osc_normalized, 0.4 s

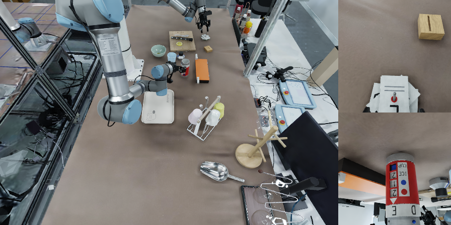R 441 -90 143, 49 76 -43, -84 54 1, 87. L 675 546 57, 25 -47 -85, -88 -48 1, 68. Camera 413 -1138 1000, -3 58 -81, 100 6 0

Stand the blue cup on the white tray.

[0.000, 0.000, 0.000, 0.000, 0.000, 0.000, -1.00, -0.049, 0.087, 0.374, -0.003, -0.003, 0.004, 0.08]
